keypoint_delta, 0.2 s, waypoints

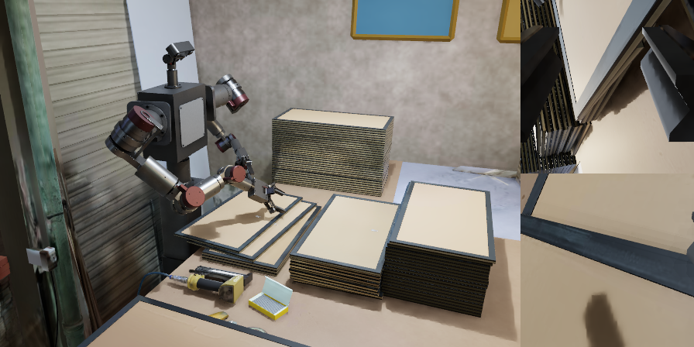R 104 829 1890, 71 55 44, 0 63 -78, 73. L -46 832 2232, 31 34 -89, -12 94 32, 38. Camera 932, 0 34 94, 100 0 0

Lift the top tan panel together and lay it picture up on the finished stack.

R502499482496503487496469555 L500500500500496498499504501
